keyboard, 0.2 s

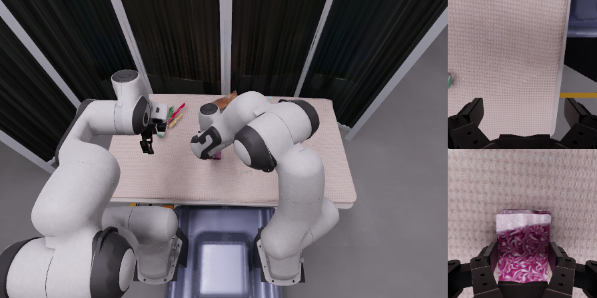R -67 1069 592, -1 100 -1, -4 -1 -100, 52. L -279 813 490, -2 100 -5, 1 -5 -100, 85. Camera 1101, -1 87 49, 100 1 0

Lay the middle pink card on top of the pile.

R> f3 x12
